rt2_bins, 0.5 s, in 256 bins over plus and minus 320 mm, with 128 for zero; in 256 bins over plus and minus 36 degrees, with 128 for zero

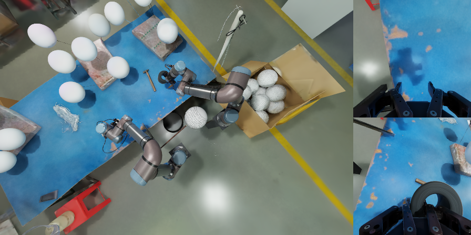R 627 -53 236, 26 35 -90, 95 8 30, 32. L 531 590 201, 0 0 -100, 99 -17 0, 66. Camera 134 157 1486, 12 -5 -99, -61 -79 -4

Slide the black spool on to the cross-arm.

0 111 76 155 148 89 92 254 128 128 128 128 128 128 63
